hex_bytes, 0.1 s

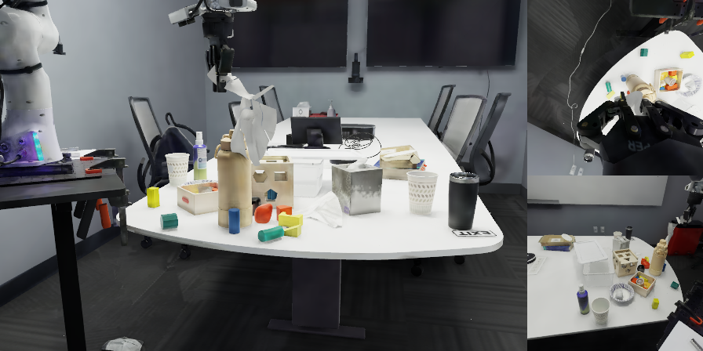R -105 28 1161, 0 100 0, -43 0 90, 23. Camera 403, 0 20 98, 100 1 0

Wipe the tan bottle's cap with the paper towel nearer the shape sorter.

800800800800800800FFF
